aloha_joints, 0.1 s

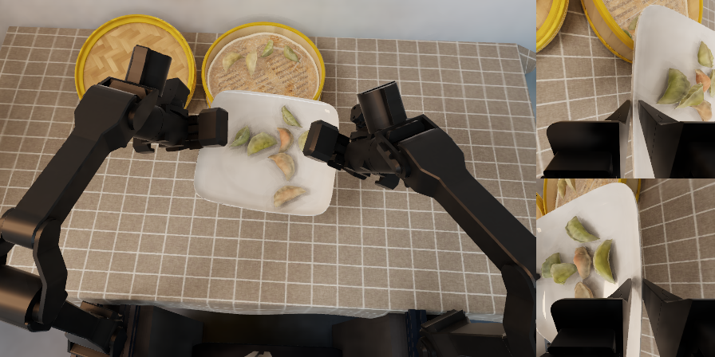R joints 24 87 67 -40 -12 41, 326 -111 112, 35 40 -85, -14 -87 -47, 8. L joints -16 96 84 -55 21 -17, 356 131 115, 25 -45 -86, -11 -89 43, 7. Camera 3 7 801, 38 0 -93, 2 -100 1
[-0.281, 1.682, 1.470, -0.962, 0.372, -0.304, 0.09, 0.421, 1.523, 1.170, -0.700, -0.218, 0.707, 0.10]

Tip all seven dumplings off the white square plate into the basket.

[-0.276, 1.693, 1.497, -0.971, 0.373, -0.299, 0.00, 0.415, 1.537, 1.192, -0.703, -0.223, 0.699, 0.00]
